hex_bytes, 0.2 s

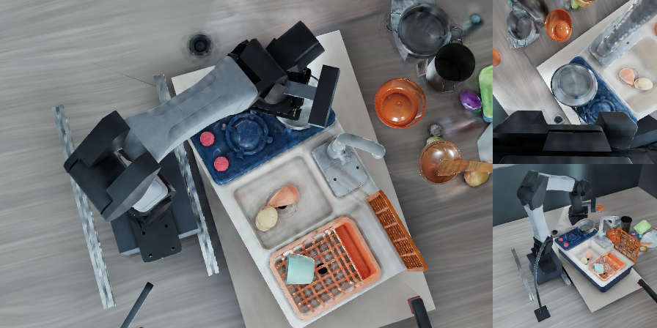R 11 1352 316, 18 98 7, -25 12 -96, 33. Camera 1525, 0 99 14, 100 0 0

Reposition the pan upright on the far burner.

80782B8027E67FB7825E6
